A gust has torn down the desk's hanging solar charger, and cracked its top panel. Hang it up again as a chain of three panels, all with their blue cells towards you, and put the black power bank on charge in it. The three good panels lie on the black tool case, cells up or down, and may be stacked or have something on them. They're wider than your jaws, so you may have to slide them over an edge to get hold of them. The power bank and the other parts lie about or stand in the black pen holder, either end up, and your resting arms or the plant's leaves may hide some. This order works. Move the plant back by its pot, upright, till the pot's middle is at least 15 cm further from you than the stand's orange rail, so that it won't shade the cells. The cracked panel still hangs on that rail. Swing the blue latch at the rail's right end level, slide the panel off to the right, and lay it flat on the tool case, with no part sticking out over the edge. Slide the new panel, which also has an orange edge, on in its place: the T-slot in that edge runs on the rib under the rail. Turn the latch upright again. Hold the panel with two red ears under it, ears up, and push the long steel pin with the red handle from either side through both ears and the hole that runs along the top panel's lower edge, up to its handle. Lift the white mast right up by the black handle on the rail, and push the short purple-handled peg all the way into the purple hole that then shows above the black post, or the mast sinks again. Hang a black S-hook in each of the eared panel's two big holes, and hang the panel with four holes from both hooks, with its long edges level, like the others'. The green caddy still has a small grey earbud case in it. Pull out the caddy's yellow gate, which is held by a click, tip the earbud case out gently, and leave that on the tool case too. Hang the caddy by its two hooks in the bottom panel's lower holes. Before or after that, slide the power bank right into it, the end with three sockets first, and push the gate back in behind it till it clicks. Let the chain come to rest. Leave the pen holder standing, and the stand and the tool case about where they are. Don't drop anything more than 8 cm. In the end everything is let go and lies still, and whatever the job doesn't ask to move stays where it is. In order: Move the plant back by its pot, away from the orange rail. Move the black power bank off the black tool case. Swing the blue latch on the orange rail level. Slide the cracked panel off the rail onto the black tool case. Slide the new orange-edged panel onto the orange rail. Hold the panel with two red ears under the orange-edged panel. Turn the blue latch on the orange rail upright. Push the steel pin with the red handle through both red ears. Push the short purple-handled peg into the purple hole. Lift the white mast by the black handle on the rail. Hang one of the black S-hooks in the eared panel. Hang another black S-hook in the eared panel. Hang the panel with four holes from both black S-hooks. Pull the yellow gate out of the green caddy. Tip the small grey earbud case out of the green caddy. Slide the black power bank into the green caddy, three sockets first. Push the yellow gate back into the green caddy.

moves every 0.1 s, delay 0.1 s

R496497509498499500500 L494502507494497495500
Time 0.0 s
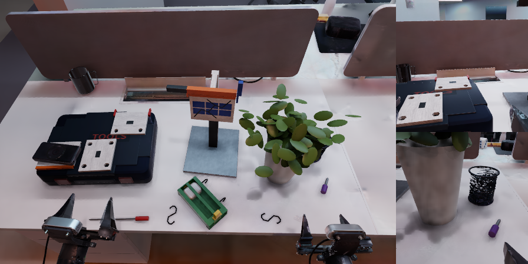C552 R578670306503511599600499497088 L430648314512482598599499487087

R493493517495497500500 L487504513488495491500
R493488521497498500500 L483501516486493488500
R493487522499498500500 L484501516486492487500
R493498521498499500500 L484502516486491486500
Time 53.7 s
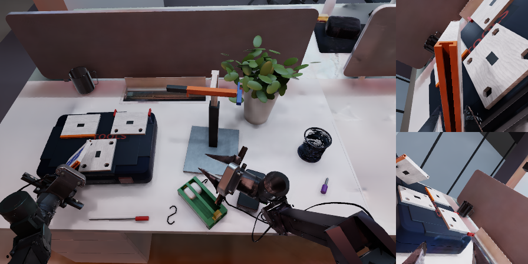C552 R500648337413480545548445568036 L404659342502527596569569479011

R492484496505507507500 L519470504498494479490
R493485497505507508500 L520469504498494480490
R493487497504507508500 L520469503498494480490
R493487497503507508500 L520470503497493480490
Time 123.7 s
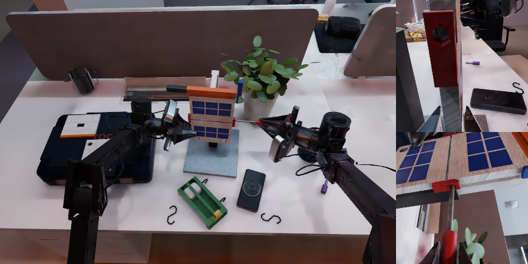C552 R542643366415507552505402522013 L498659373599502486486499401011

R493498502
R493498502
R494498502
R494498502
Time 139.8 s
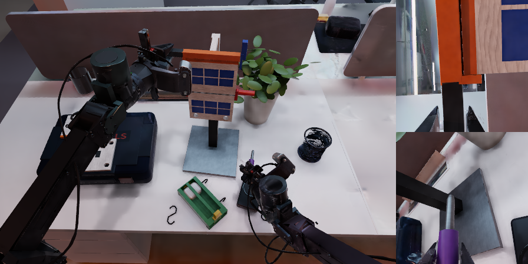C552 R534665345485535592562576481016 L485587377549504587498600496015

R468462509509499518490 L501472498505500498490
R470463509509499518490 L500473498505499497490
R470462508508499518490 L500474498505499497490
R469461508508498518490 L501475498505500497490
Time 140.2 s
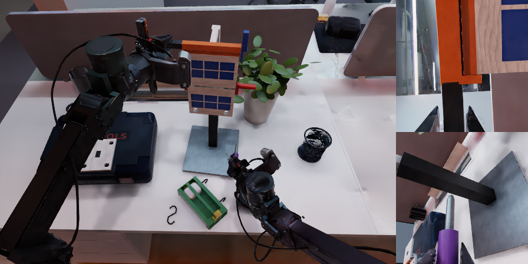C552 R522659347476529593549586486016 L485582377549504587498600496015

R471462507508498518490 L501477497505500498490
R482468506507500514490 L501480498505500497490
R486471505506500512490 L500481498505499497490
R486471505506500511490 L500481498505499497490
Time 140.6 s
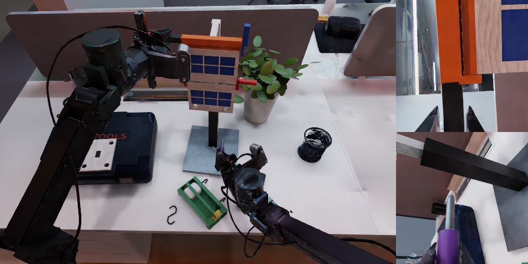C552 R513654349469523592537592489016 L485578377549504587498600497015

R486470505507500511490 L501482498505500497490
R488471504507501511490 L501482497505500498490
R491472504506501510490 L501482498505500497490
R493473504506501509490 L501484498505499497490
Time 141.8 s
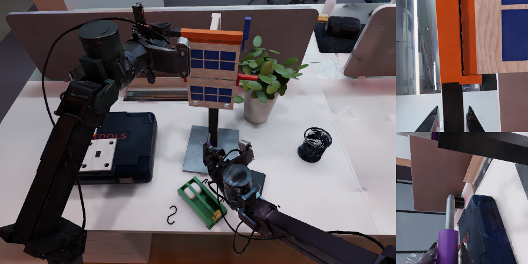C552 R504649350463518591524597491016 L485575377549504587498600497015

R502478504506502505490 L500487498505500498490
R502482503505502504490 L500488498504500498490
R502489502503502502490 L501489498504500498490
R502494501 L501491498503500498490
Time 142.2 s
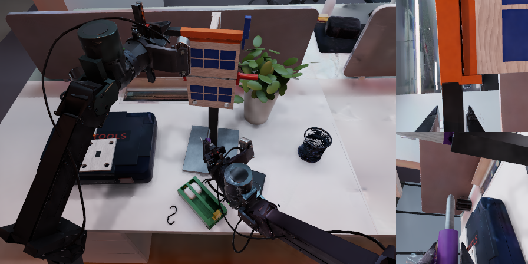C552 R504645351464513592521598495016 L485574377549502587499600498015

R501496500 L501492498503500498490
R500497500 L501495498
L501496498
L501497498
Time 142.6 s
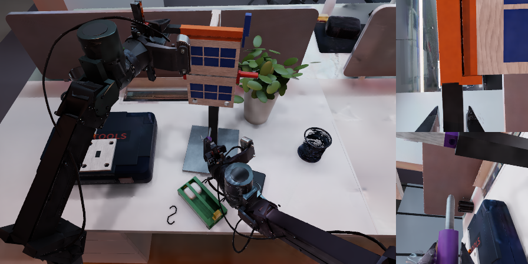C552 R504644351465512593520598496016 L485573377548500588500600500015

L501497498
L501497498
R501500514 L501497499
R503500527501500501490 L501497499
R504504532 L501498499
R500506519 L501498499
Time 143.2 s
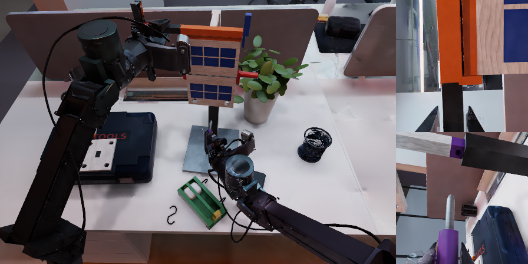C552 R505643358466510593519598497016 L485573377548500588500600500015

R498504514 L501498499
R498503515 L501498499
R500505516 L501498499
R501506513 L501498499
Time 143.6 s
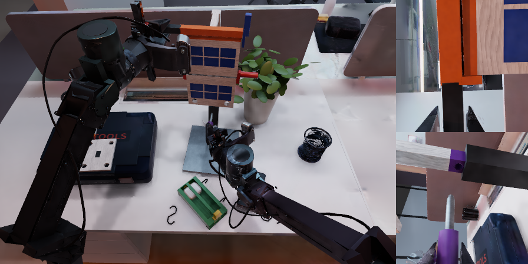C552 R506642364465509593519598498016 L485573377548500588500600500015

R500507510 L501498499
R498507508 L501498499
R499507508 L501498499
R499506508 L500498499
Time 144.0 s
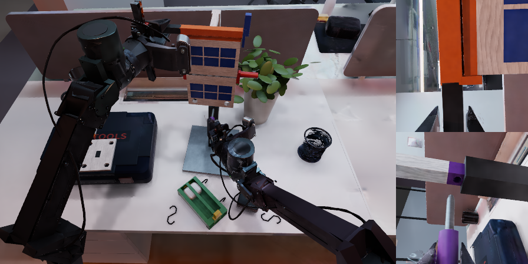C552 R507643368466509593519598498016 L485573377548500588500600500015

R499506508 L501498499
R499507506499499500490 L501498499
R499507503
R498505501
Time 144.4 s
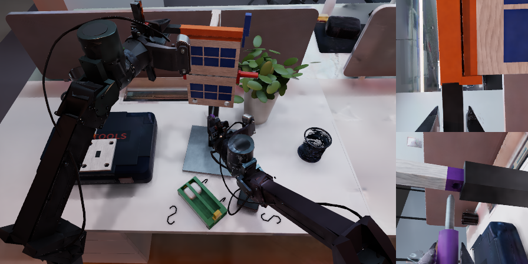C552 R507643371466509593519598498016 L485573377548500588500600500015

R498504501
R498504501
R499503500
hold
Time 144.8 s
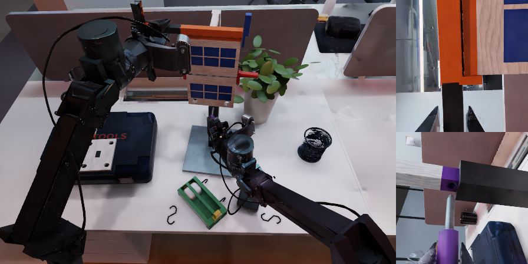C552 R507644371465509593519598497016 L485573377548500588500600500015

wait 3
R501501502
R502501503
R502500504
R502499504499499500490
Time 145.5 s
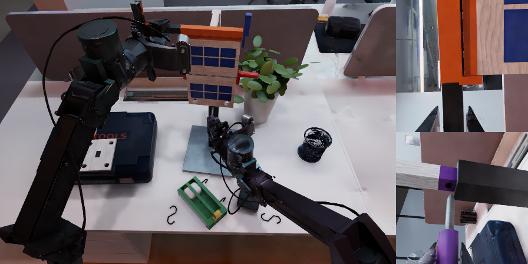C552 R507645372464510593519598497016 L485573377548500588500600500015

R501499505
R500501505
R500502505
R500502504
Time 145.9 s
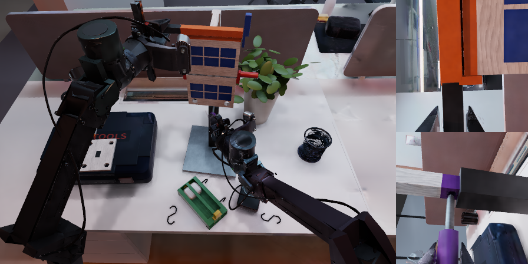C552 R508644374464510593518598497016 L485573377548500588500600500015

R500501504
R501501505
R501501506
R501501507
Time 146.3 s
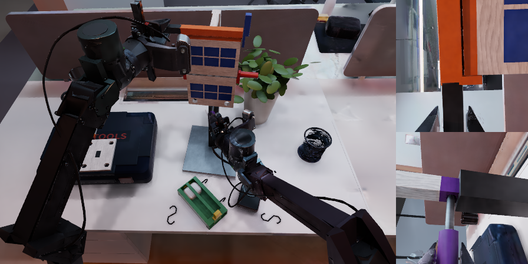C552 R508644375463510593518598497016 L485573377548500588500600500015

R500501505
R501501506
R501501507
R501501506
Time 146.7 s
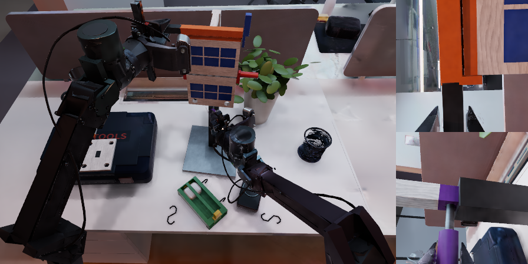C552 R508644378464510593518598497016 L485573377548500588501600500015

R500501505
R501501506
R501501505
R501501506
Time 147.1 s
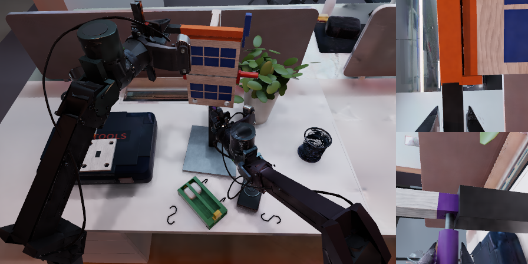C552 R509644380463510593518598497016 L485573377548500588501600500015

R501501507
R501501506
R501501506
R500500500
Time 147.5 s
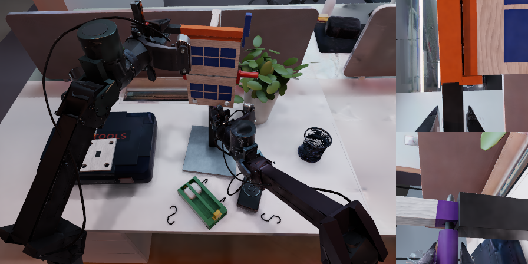C552 R509644382463510592518598497016 L485573377548500588501600500015

R500500500
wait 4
L500501499
R500501501 L500503499
R500502501 L500505499
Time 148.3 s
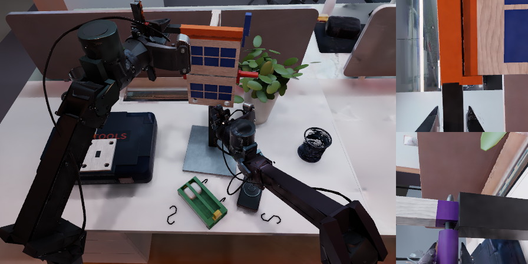C552 R509644382463510592518598496016 L485573378548499588501600500015

R500502501 L500507500
R500502501 L500507500
R500502501 L500506499
R500502501 L500507500498500502490
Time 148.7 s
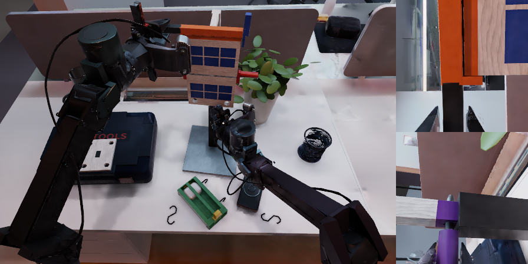C552 R509644382463510592518598496016 L485573378548497588502600502015

R500502501 L501507499498500502490
R500502501 L500506499498500502490
R500502501 L500507500497500502490
R500502501 L500507500497500502490
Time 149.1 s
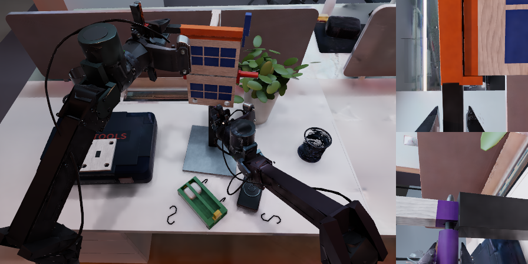C552 R509644382463510592518598496016 L485573378548497588502600502015

R500502501 L500507500497500502490
R500502501500500500515 L500507500497500502518
R500502501500500500515 L500507500498500502518
R500502501500500500512 L500507500498500503514
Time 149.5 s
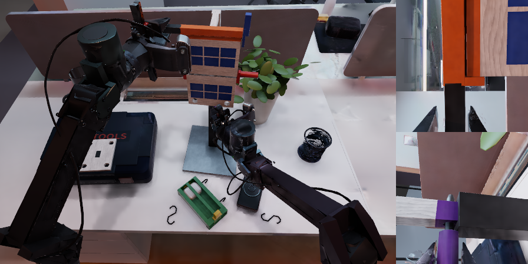C552 R509645382463510592518598496023 L486572377549496587503600503025

L496513505496498503500
R506497486 L489515492495498503500
R512496473500500499500 L482516479495498502500
R513494472 L479515479495496502500
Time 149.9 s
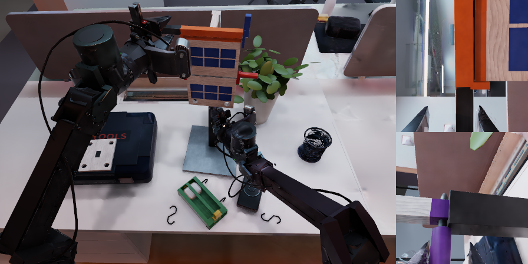C552 R510646379464512592519598495030 L486571371552496585503600503033

R513500476499500496500 L483531490489495500500
R514508478497501492500 L487553500481495499500
R514511480495501490500 L489560504479495499500
R515514481495502489500 L489559501479495499500
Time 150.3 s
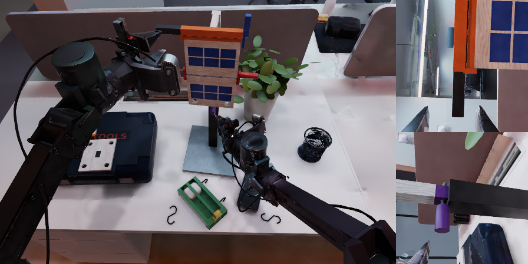C552 R515646370464515592524597493030 L483575362554500584507600496033

R516517481494501487500 L489559499479495498500
R515518482494501487500 L489558499480495498500
R516518482494501487500 L489559499479494499500
R517519481494501487500 L488559498479494499500
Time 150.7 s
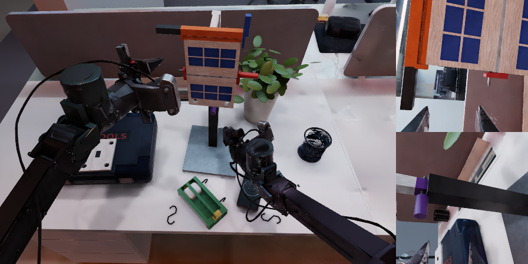C552 R520651363468526591537592487030 L482588358555511582512597478033

R517518482494501488500 L488558498479493499500
R517517482494500488500 L488559497479493499500
R517518481494500487500 L487560495478493499500
R517517482494500487500 L487558495479493500500
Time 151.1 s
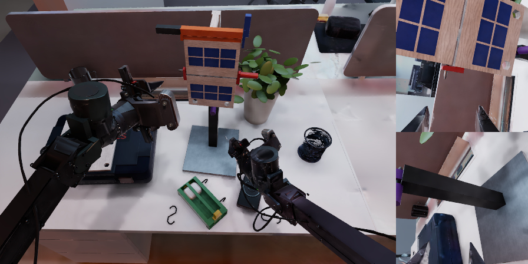C552 R525656356471537588550585481030 L481601354555523580518591462033

R517518481493500487500 L488559494479493500500
R518519480493500487500 L488561494479493500500
R517519482494500488500 L487558494479493501500
R518519482493499487500 L487558492479492501500
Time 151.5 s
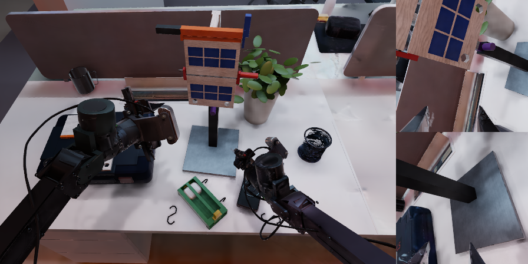C552 R530661349476547585561575475030 L480614350556534576523581446033

R518519481493499487500 L486559490479492501500
R518518481493499487500 L486558491479492501500
R518519480493499487500 L487558491479492501500
R519519480493499487500 L486559489479491501500
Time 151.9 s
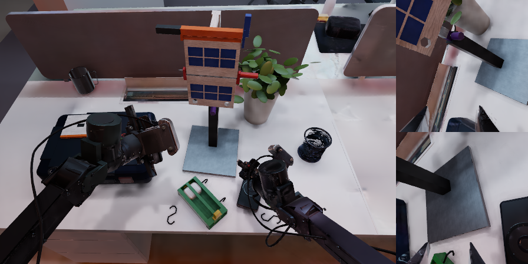C552 R535667343482557580572564472030 L479627346555545570529569434033

R518518481493499488500 L486557489480491502500
R518518481493498488500 L485556488480491502500
R519519479493498487500 L486558487479491502500
R518518480493498487500 L486556487480492503500
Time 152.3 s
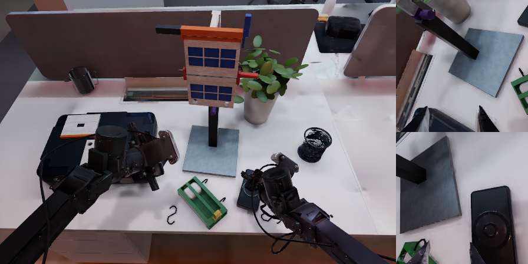C552 R541673335488566574581550469030 L478642342553556564536553423033

R518518480492498487500 L485556486479491503500
R519518480492498487500 L485558485479491503500
R518518480492498488500 L485556485479491504500
R519518480492497488500 L485556485480490504500
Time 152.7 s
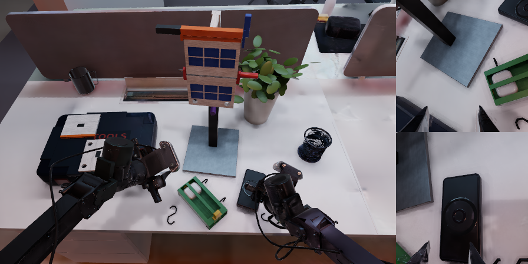C552 R545677329494572569587537469030 L477653338552564557541540418033

R519518479492497488500 L484557484479490504500
R519517480492497488500 L485555484480491504500
R519517479492497488500 L485554483481491504500
R519517479492497488500 L485553483481490504500
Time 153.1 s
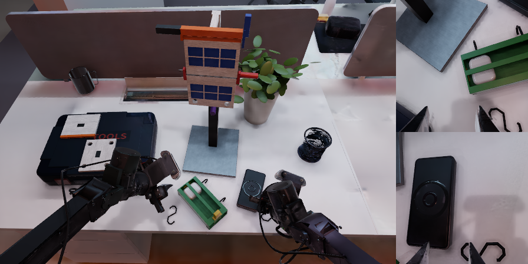C552 R550682323500579562593524470030 L476666334549572548547524415033

R518517480492497489500 L484551484482490505500
R513512487494499492500 L485539487486493506500
R512510488495499493500 L486534488487494506500
R511509488495499493500 L486534487488494506500
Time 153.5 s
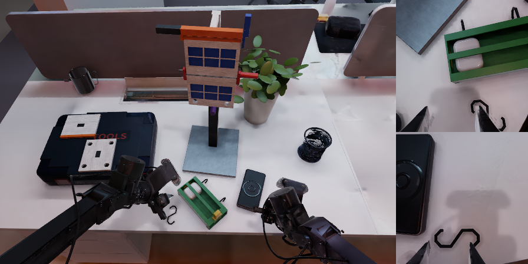C552 R554687318505583556595513472030 L475676332547578542553512416033

R512510488495499493500 L485536486487494506500
R510508490496499494500 L485533487488494506500
R509507491496499495500 L485530488490495506500
R509507491496500495500 L485528488490495507500
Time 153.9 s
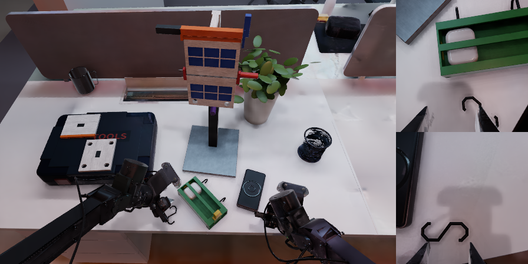C552 R556689315508585553596507474030 L475682330546580538556506418033

R509507491496500496500 L485527489490496507500
R508506491497500496500 L485527488490496507500
R508506492497500496500 L484527488490496507500
R507505493497500496500 L484525488491496507500
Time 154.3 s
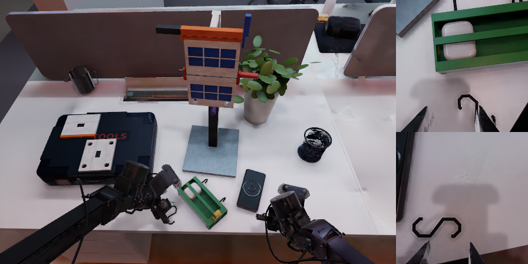C552 R558690313510586551597504475030 L475685329546582535558503419033

R506505494498500496500 L485523489492497507500
R505504495498500497500 L485520490493497507500
R505503496498501497500 L485520490493497507500
R504503496 L485520490493497507500
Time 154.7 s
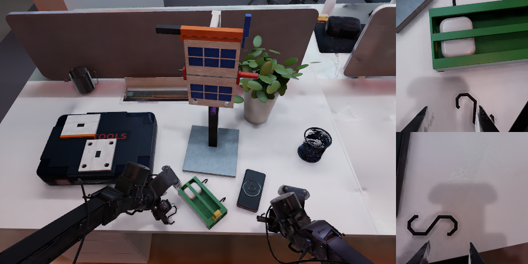C552 R558691313511586550597502476030 L475686329545582535559502419033

R504503496 L485520490493497507500
R503502497 L487514493495498506500
R502501498 L491508496497499504500
R501501499 L495505497
